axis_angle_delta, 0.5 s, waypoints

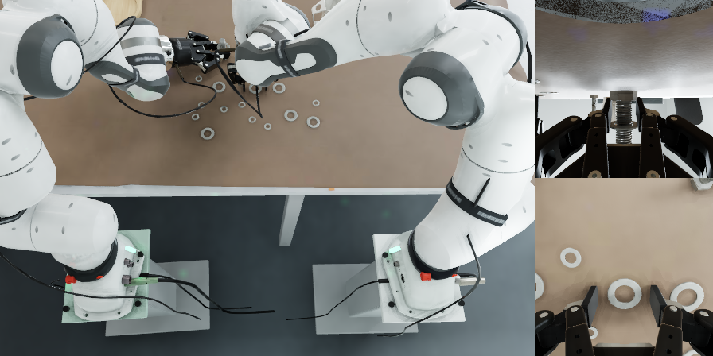R 447 22 8, 0 0 -100, 8 -100 0, 57. L 558 112 21, 38 -83 -42, 91 41 1, 31. Camera -219 6 985, 37 -2 -93, 0 -100 2

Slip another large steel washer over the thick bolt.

right position: -0.1 -0.1 0.6; rotation: 0.21 0.97 -0.14 0.3; gripper: 0.0
left position: -0.1 -0.1 -0.7; rotation: 0.14 0.84 -0.52 0.6; gripper: 0.0
